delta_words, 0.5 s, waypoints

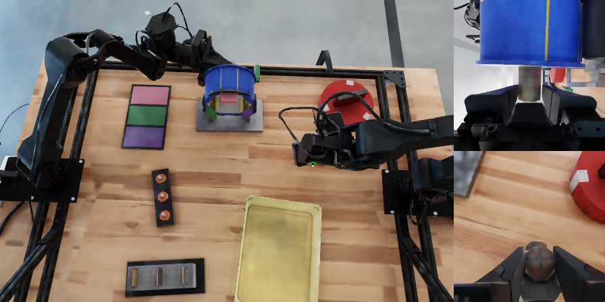R 225 765 323, -11 84 53, 97 -1 23, 24. L -6 733 522, 94 -1 -35, 1 100 1, 30. Camera 863, -1 93 37, 100 1 0

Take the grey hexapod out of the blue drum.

R left 11 down 16 away 28 tipnear 30 tipright 7 close 24 L close 30
